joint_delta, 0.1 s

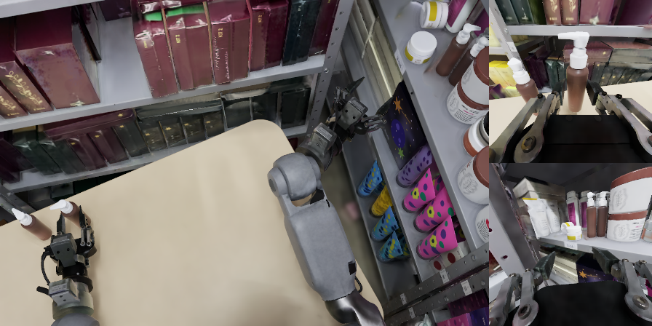R joints -38 81 18 91 18 -23 66, 649 -402 237, 65 -76 -9, -76 -65 0, 76. L joints 83 -54 -22 -123 -35 12 -31, 497 310 117, 96 11 -25, 12 -99 0, 38. Camera 109 -29 1181, 39 -5 -92, -14 -99 0

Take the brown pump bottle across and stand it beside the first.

R623500503350530524549502 L510494493532508473496462
